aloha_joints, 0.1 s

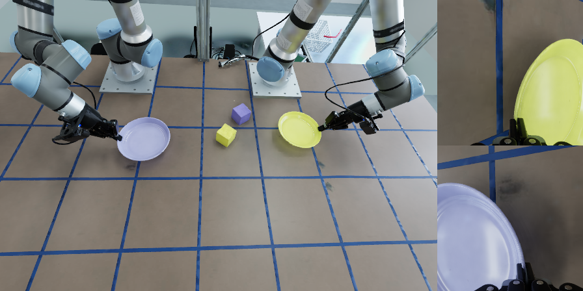R joints 63 -87 135 -130 -67 -29, 411 -316 64, 0 41 -91, 0 -91 -41, 5. L joints -32 -101 -126 -75 71 62, 346 508 64, 0 -62 -79, 0 -79 62, 4. Camera 814 22 708, -50 6 -86, 2 100 6
[-0.564, -1.764, -2.207, -1.312, 1.233, 1.088, 0.05, 1.101, -1.515, 2.363, -2.264, -1.175, -0.502, 0.05]

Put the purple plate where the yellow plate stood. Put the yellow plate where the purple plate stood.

[-0.564, -1.764, -2.207, -1.311, 1.232, 1.088, 0.00, 0.904, -1.573, 2.388, -2.144, -1.201, -0.713, 0.00]
